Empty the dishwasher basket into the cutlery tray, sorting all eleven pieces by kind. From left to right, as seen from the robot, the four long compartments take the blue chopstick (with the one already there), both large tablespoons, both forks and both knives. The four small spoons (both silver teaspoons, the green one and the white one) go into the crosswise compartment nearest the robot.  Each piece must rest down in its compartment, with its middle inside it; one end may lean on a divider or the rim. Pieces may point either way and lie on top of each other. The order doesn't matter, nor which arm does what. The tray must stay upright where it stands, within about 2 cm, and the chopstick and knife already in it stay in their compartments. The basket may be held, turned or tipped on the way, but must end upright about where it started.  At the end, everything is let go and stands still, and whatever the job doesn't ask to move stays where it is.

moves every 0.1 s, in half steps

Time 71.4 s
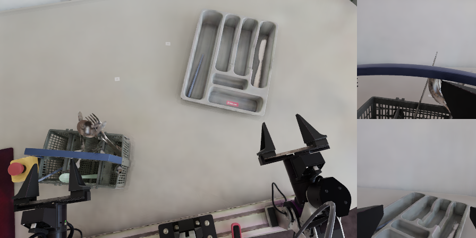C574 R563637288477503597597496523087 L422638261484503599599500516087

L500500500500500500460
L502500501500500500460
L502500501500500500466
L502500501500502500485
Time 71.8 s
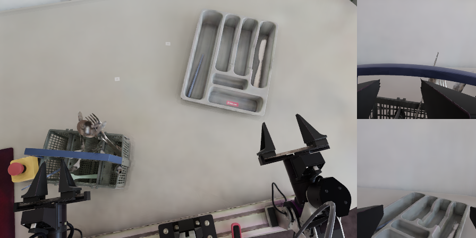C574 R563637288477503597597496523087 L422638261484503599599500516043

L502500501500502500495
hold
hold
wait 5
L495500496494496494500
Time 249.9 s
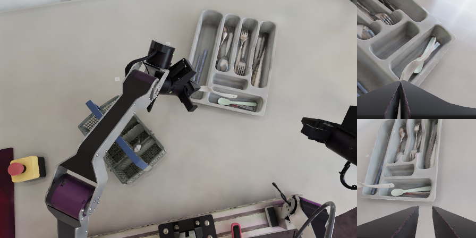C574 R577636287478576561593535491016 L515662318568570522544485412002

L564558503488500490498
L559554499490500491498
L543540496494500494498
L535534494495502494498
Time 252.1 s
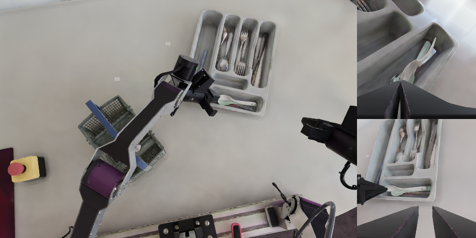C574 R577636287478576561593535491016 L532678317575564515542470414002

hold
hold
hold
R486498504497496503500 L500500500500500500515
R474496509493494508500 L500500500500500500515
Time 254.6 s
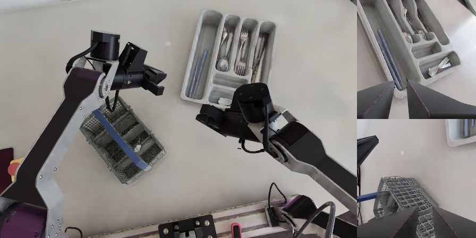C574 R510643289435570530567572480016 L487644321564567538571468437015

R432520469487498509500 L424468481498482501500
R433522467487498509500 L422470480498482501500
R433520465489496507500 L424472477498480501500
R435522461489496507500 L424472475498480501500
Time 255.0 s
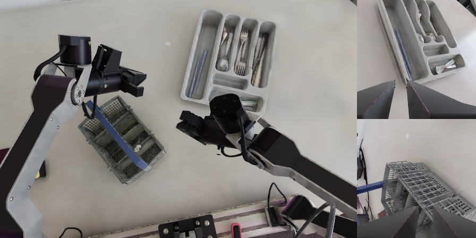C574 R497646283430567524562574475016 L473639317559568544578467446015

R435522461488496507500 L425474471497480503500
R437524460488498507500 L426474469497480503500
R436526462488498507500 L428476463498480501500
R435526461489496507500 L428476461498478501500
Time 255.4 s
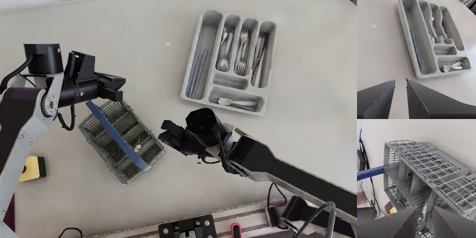C574 R485649276425564519557576468016 L461635312553569550584467457015

R437532466491496503500 L429480457498478501500
R438532469491496503500 L432480456498478501500
R449526476493498502500 L433484452498478501500
R462522482496498501500 L434484450498478501500
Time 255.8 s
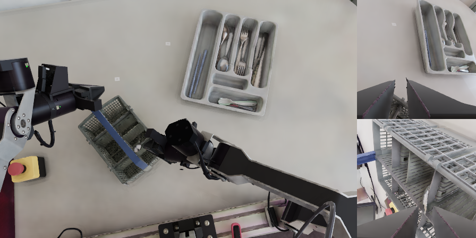C574 R475654271424563514556575465016 L449632304545570555589466469015

R478512489 L437486445498478501500
R489504495 L440488444498476501500
R495500496 L443492441498476501500
R495498496 L443494439498476501500
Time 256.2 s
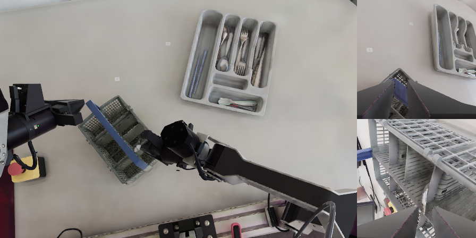C574 R473655271424563513556575464016 L438630294537571560593466483015

R495500496 L447496436498476501500
R495500496 L449498434496476501500
R497500497 L452500433496474501500
L454504432498474501500
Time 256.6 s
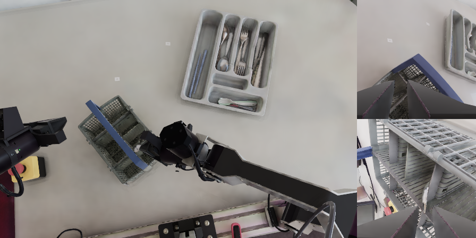C574 R473655270424563513556575465016 L429630283528573563594466498015

L459508429498474501500
L462510426496472501500
L466514427496472501500
L472514433498476501500
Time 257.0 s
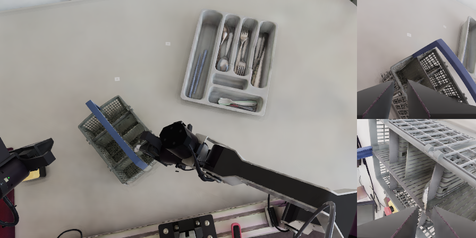C574 R473655270424563513556575465016 L422632270517574565593466515015

L481512452498482501500
L485512460498484499500
L488512463498486499500
L490514464498486499500
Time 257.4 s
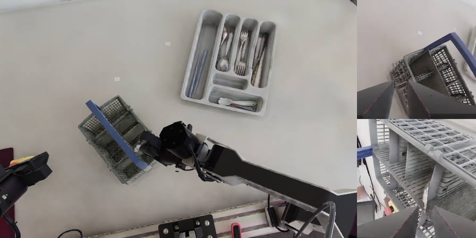C574 R473655270424563513556575465016 L420634263511575565591466524015

L490510470499488502500
L491510474498490501500
L494508477498492499500
L496508480498492499500
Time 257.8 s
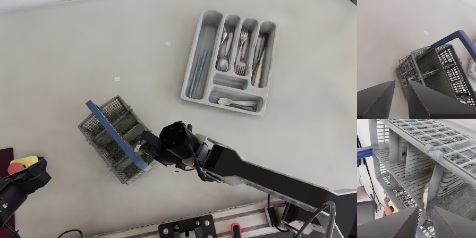C574 R473655270424563513556575465016 L419635260507575566589466529015

L496510480498492499500
L496510480498492501500
L495508482498494501500
L497506489
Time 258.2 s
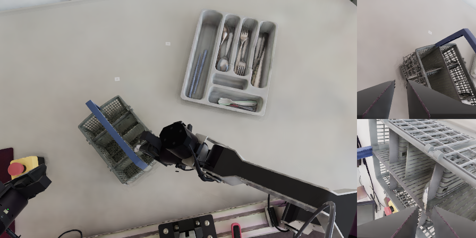C574 R473655270424563513556575465016 L418636257505576565588466533015

L498504493
L497504495
L497502495
L499502496
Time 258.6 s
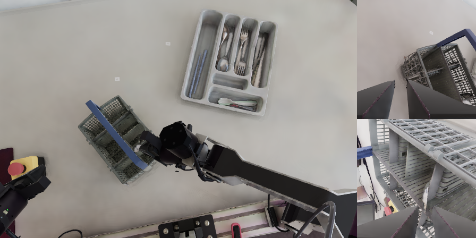C574 R473655270424563513556575465016 L418637257505576565588466533015

L499502496
hold
hold
hold
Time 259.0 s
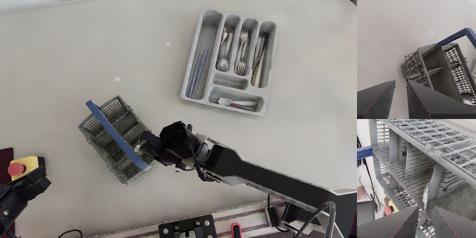C574 R473655270424563513556575465016 L418637256504576565588466533015

hold
R493504502
R486508504
R489508503
R489506501
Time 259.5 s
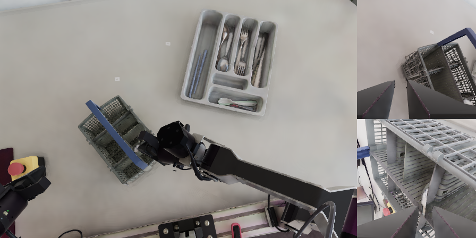C574 R471657271424563513556575464016 L418637256504576565588466533015

R489504503
R489504501
R491504501
R491504501
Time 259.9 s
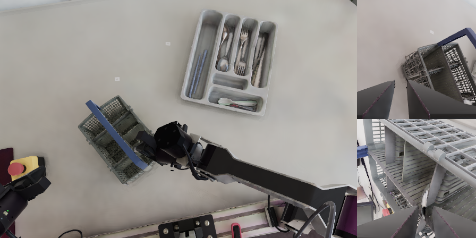C574 R470658271424563513556575465016 L418637256504576565588466533015

R489504503
R489504503
R491502501
R496500501
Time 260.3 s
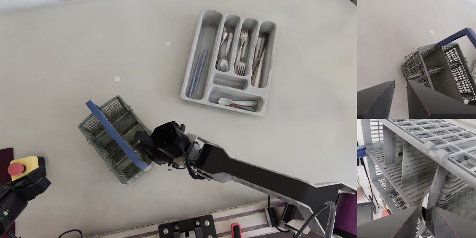C574 R469659271424564513556575464016 L418637256504576565588466533015

hold
hold
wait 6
R500500500500500500484
R500500500500500500484
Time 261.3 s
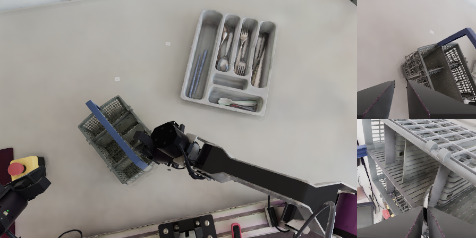C574 R468658271423563513556575465004 L418637256504576565588466533015

R500500500500500500495
R502504499
R502504499
hold
R502484499503498505498
R504464501508496509498
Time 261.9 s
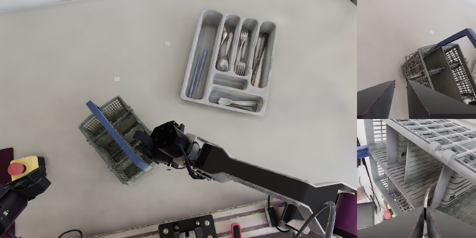C574 R468658271423563514556576466003 L418637256504576565588466533015

R508446502510494514498
R506428506512494516498
R511414512505498512498
R515404519500502508498
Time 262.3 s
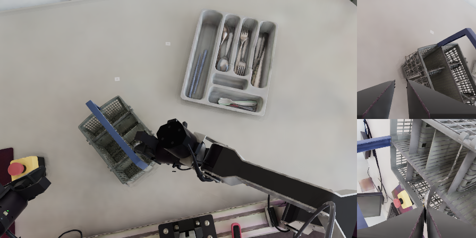C574 R470647270420558512553579470003 L418637256504576565588466533015

R515386527495504509498
R514376529495506511498
R514396529495506509498
R511416526496504507498
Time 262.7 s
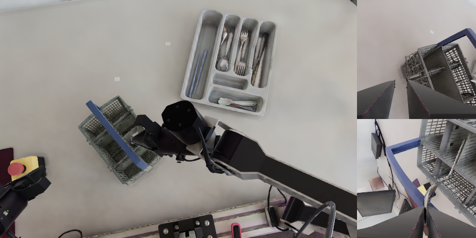C574 R472630273418556510550580466003 L418637256504576565588466533015

R509454519
R504476516
R503490509
R503492509
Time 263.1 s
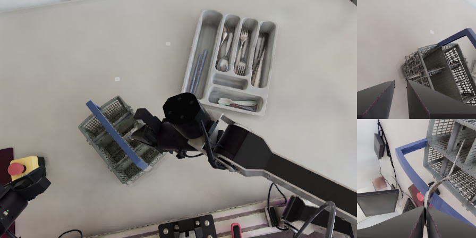C574 R472626274417555510549580465003 L418637256504576565588466533015

R505492510
R503492509
R504494507
R503496503
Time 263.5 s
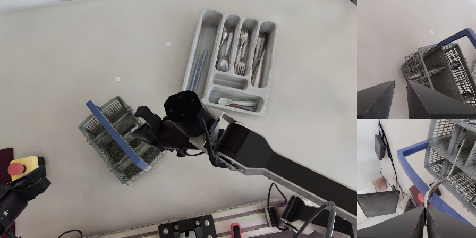C574 R472625275417555511549580465003 L418637256504576565588466533015

R501496502
hold
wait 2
R510502509500504494498
R519502520500508487498
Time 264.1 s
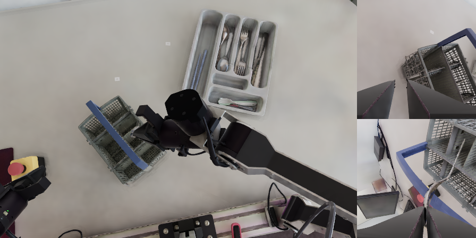C574 R474625276419557511550578463003 L418637256504576565588466533015

R533508537498514479498
R542514548498518472498
R547524552495518467498
R546534549492518464498
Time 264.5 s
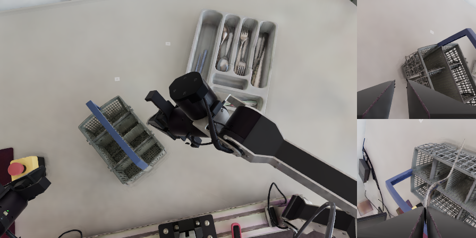C574 R482628284432571518559567455003 L418637256504576565588466533015

R543540551492518464498
R542542548492518466498
R542544548490518465498
R544546547490518465498
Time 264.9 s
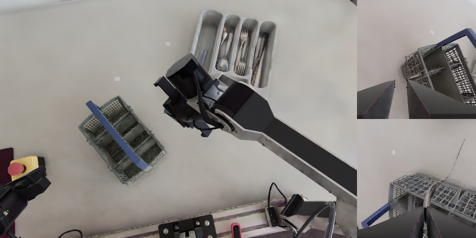C574 R491635293453586521566549443003 L418637256504576565588466533015

R544546547492518466498
R545548543492518466498
R544550541492518466498
R544552541492520466498
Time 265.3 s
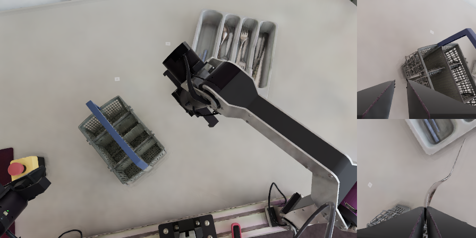C574 R501643301476595520567531432003 L418637256504576565588466533015

R547552539492520466498
R547552537492518466498
R548554536493518467498
R548554534495518469498
